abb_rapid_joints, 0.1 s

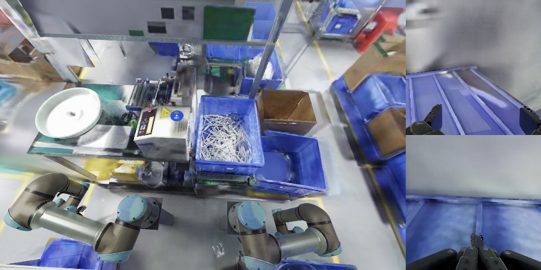R joints -171 -202 -75 -4 57 104, -213 -704 127, -57 6 -82, -2 -100 -6, 0. L joints 166 -6 82 -135 -71 -101, -96 771 310, -43 -40 -81, -2 -89 45, 88. Camera -82 -46 1798, 48 2 -88, 5 -100 1
T_ROB_R: MoveAbsJ [-170.8,-202.2,-75.0,-3.9,56.6,103.6], vmax, fine, tool0;
T_ROB_R: g_MoveTo 0.2;
T_ROB_L: MoveAbsJ [165.8,-6.1,81.6,-134.7,-71.4,-101.4], vmax, fine, tool0;
T_ROB_L: g_MoveTo 87.6;

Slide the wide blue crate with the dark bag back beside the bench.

T_ROB_R: MoveAbsJ [-172.4,-202.6,-74.5,-2.7,56.2,101.3], vmax, fine, tool0;
T_ROB_R: g_MoveTo 0.0;
T_ROB_L: g_MoveTo 87.3;
